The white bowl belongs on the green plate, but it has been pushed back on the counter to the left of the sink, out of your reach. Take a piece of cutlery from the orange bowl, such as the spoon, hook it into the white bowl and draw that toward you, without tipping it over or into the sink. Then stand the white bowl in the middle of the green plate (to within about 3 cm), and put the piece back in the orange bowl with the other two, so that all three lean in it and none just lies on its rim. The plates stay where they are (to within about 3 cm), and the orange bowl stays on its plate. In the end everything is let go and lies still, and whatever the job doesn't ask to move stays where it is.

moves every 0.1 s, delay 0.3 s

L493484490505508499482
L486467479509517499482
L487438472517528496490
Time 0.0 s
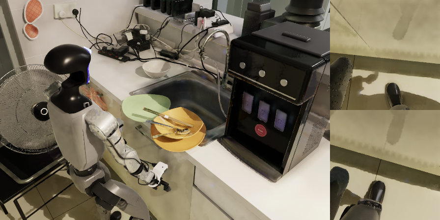C534 R497765484536583543580496441077e464685452 L439752556545576547571501430078e404679510

L495419472522535494500
L494420466523537493500
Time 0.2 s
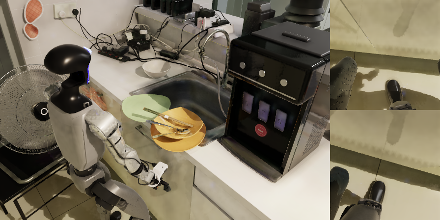C534 R497765484536583543580496441077e464685452 L431752551545577545569502428061e395682503

L491423463522536494500
L504426464522536492500
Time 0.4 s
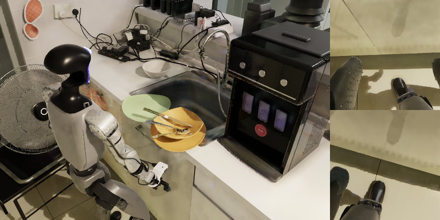C534 R497765484536583543580496441077e464685452 L428740546556571543553510416061e382683493

L516426468523536490500
L523431471522536489500
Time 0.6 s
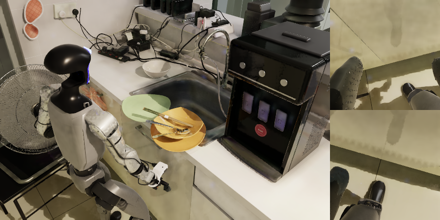C534 R497765484536583543580496441077e464685452 L426731542564566539539516409061e373680489

L522435472522535490500
L520436474522534490500
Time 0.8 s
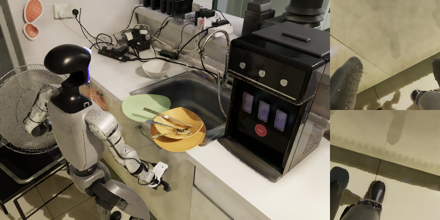C534 R497765484536583543580496441077e464685452 L427715535577556530515530406061e364674487

L519438472521533490500
L521440474521533490500
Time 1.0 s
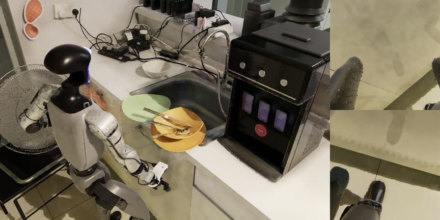C534 R497765484536583543580496441077e464685452 L432704530586548518497541409061e360671488

L524441475520533491500
L531449482520533492500
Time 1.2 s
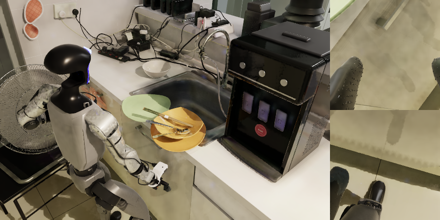C534 R497765484536583543580496441077e464685452 L434697526590543509484550415061e358669491

L538457488519533493500
L542467493518533494500
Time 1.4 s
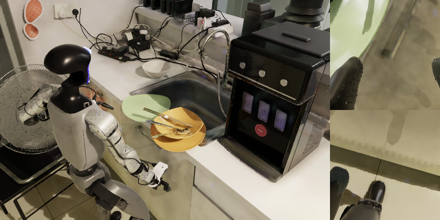C534 R497765484536583543580496441077e464685452 L439686522592538495471562427061e358668496

L543473497517532496500
L543477499516532497500
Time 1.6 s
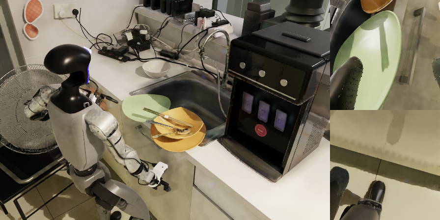C534 R497765484536583543580496441077e464685452 L448674519591533476459576449061e365668509

L544476499516532497500
L537480501514527498500
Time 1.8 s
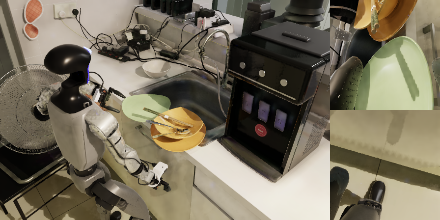C534 R497765484536583543580496441077e464685452 L455669518588533465455582464061e372667517

L530484503511522498500
L516492505505511499500
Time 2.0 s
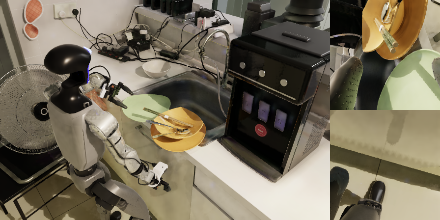C534 R497765484536583543580496441077e464685452 L464664517580536451452586484061e385664526

L506496505501504499500
L499497505
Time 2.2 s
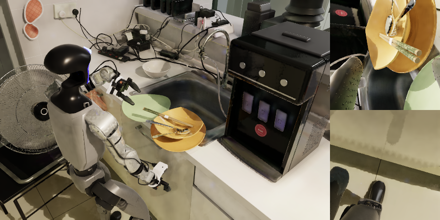C534 R497765484536583543580496441077e464685452 L472660516569541440452587505061e399659531

L500493503
L500492503
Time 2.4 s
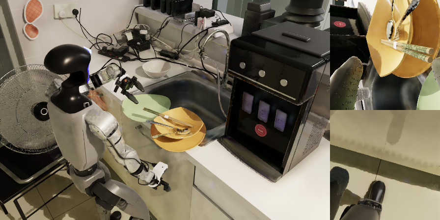C534 R497765484536583543580496441077e464685452 L473660516566543438451587508061e403657532

L500492503
L501493503
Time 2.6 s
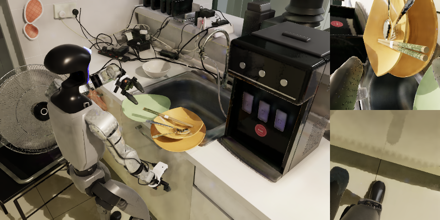C534 R497765484536583543580496441077e464685452 L473660516565543438451587509061e403657532

L501495502
L500497502
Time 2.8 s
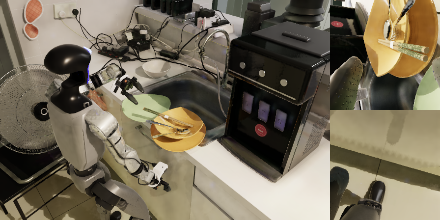C534 R497765484536583543580496441077e464685452 L473660516566543438451587508061e403657532

hold
hold
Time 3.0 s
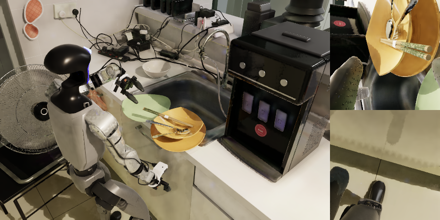C534 R497765484536583543580496441077e464685452 L473659517567542438452587508061e403657532

hold
hold
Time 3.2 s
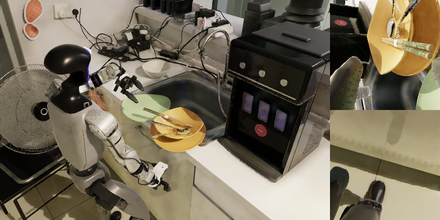C534 R497765484536583543580496441077e464685452 L473659517567541438452588507061e403657532

L502509499501502495476
L504517499503503490476
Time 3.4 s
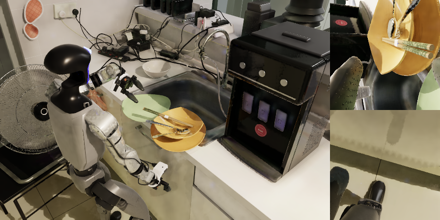C534 R497765484536583543580496441077e464685452 L473659517567541438452588507061e403657532

L505529500506505485487
L505536501507506482500
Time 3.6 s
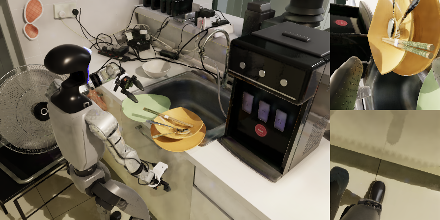C534 R497765484536583543580496441077e464685452 L473659517567540437454589507050e404658531

L508535495507508484500
L510533489506510488500
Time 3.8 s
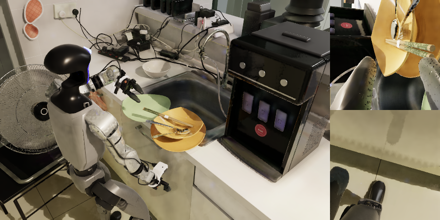C534 R497765484536583543580496441077e464685452 L475662517569535437463592510037e406660530

L512526487505510494500
L513526486505511500500
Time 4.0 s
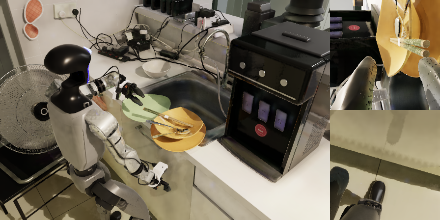C534 R497765484536583543580496441077e464685452 L477667516571528435476596514037e410661527

L513524485503509502500
L511521488503507502500
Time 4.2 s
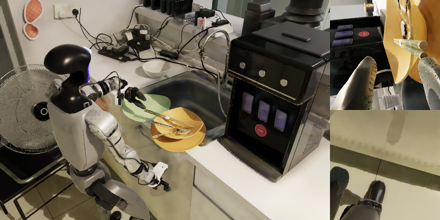C534 R497765484536583543580496441077e464685452 L479669514569523432485597517037e415659526

L505516491502504502500
L501512496503503502500
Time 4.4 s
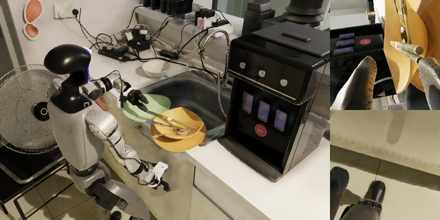C534 R497765484536583543580496441077e464685452 L482671511565523428487597519037e418656527

L499507498e500497501
L499507498502501502500
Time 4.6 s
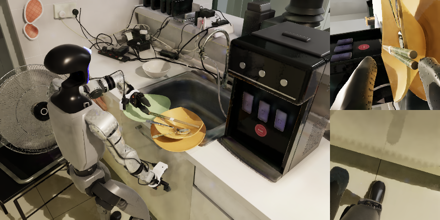C534 R497765484536583543580496441077e464685452 L484673510563523426487597520037e420654526

L500504498
L500501497
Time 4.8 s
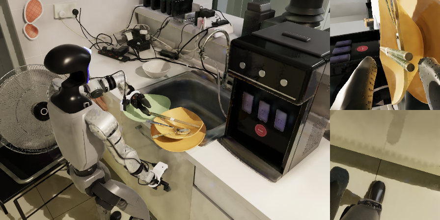C534 R497765484536583543580496441077e464685452 L484674510563524426488597520037e421653526

hold
hold
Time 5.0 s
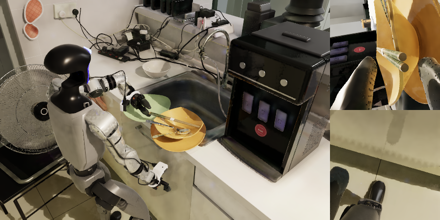C534 R497765484536583543580496441077e464685452 L484675509563525426486597521037e421653526

hold
hold
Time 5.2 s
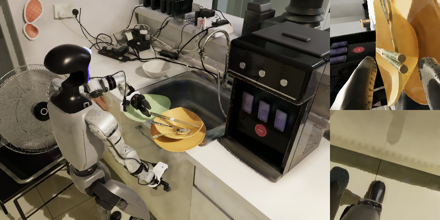C534 R497765484536583543580496441077e464685452 L484674509563525426487597522037e421653526

hold
hold
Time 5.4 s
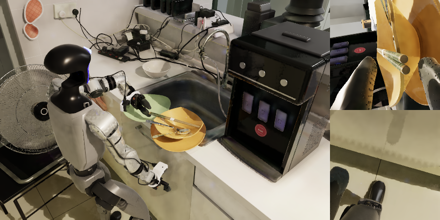C534 R497765484536583543580496441077e464685452 L484674509562525426487597522037e421653526

hold
L503501499502501497500
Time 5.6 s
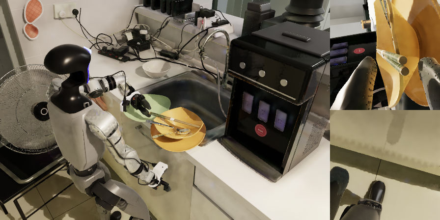C534 R497765484536583543580496441077e464685452 L484675509562525426486597522037e421653526

L505502498504503493500
L508505496509504490500
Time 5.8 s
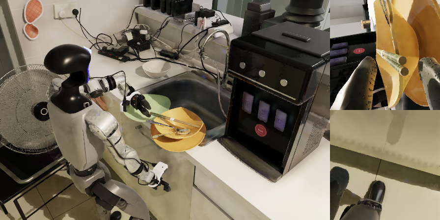C534 R497765484536583543580496441077e464685452 L484675509562525426486597522037e421653526

L509506495511505488500
L511505494511505486500
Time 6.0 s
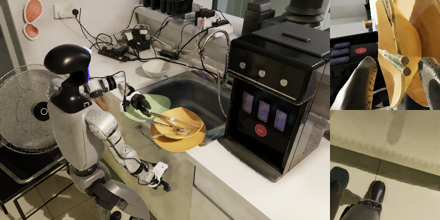C534 R497765484536583543580496441077e464685452 L484674509563523426490597522037e421653526

L511506494511506487500
L510504495510505488500e507494497
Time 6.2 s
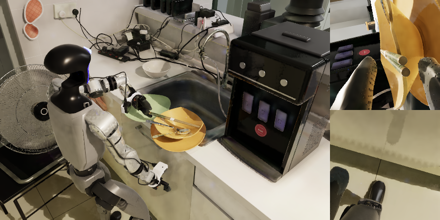C534 R497765484536583543580496441077e464685452 L485675508562523425496596526037e422653526

L507505497509504491500
L504503498504502494500
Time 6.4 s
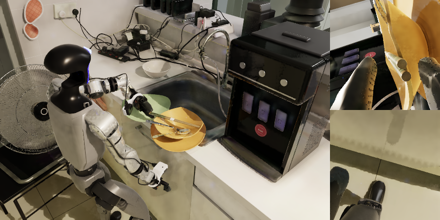C534 R497765484536583543580496441077e464685452 L488675506562521424507594532037e423653525

L503501500502500497500
hold
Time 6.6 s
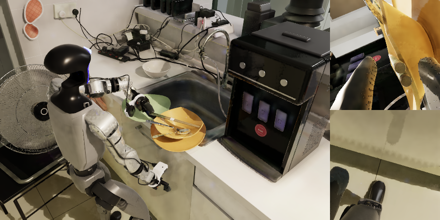C534 R497765484536583543580496441077e464685452 L489676506561522424512592537037e424652524

hold
hold
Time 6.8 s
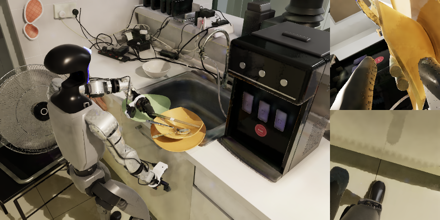C534 R497765484536583543580496441077e464685452 L489677506561522424516591539037e424652524

hold
L501499500500500500463
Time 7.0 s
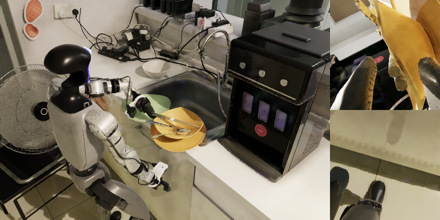C534 R497765484536583543580496441077e464685452 L489677506561522424516591539037e424652524

L500499500500500500463
L500500500501500500478
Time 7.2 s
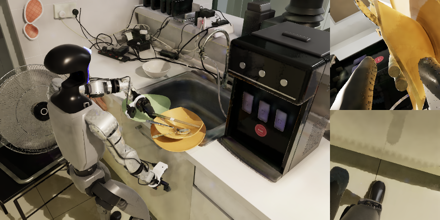C534 R497765484536583543580496441077e464685452 L489677506561522424516591539037e424652524

L500500500501500500489
L500500500500500500489
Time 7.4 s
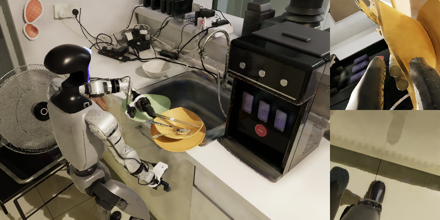C534 R497765484536583543580496441077e464685452 L490677506561522424516591539012e424652524

L500500501500500500489
hold
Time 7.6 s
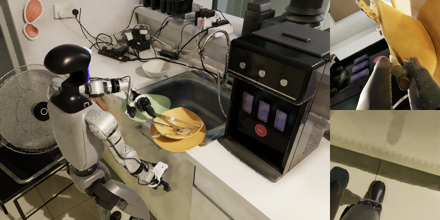C534 R497765484536583543580496441077e464685452 L490677506561523424516590540012e424652524

hold
hold
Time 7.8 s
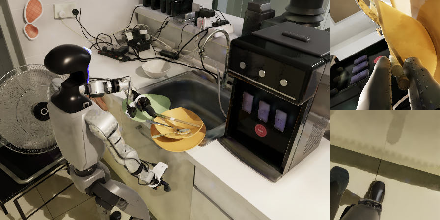C534 R497765484536583543580496441077e464685452 L490677506561522424516590539012e424652524

hold
L499494500
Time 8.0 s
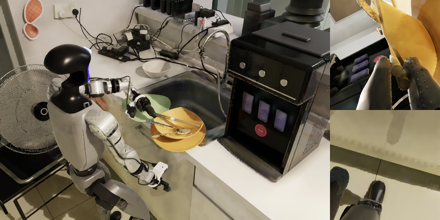C534 R497765484536583543580496441077e464685452 L490677506561522424516591539012e424652524

L498487500499500499490
L498475499495495499490
L498468499491490499490
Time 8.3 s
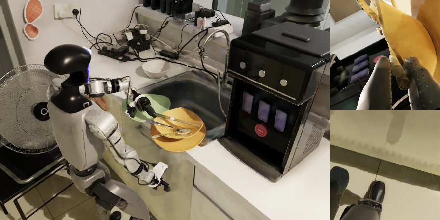C534 R497765484536583543580496441077e464685452 L489677506561523424516590540012e424652524

L497467499489487500490
L499462497488487498490e478519502
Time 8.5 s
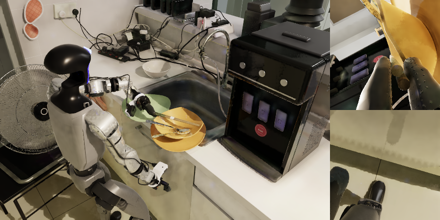C534 R497765484536583543580496441077e464685452 L489675507563524426514590541012e421653526

L499474499492492499490e485511502
L500480499495497497490
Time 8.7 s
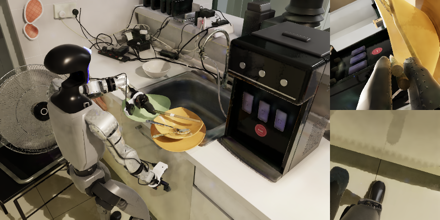C534 R497765484536583543580496441077e464685452 L489671507569521431509593537012e417656527

L500491498
L500494499
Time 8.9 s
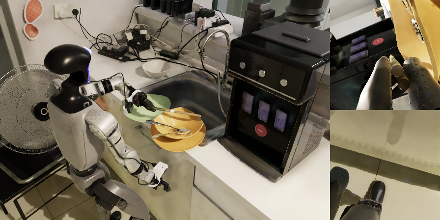C534 R497765484536583543580496441077e464685452 L489668507573518434507594534012e415658527

L500495499
L500496500
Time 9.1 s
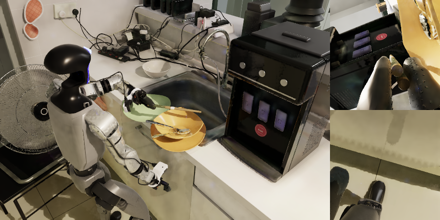C534 R497765484536583543580496441077e464685452 L489665507574517435507594532012e414659527

L500496500
L500498499
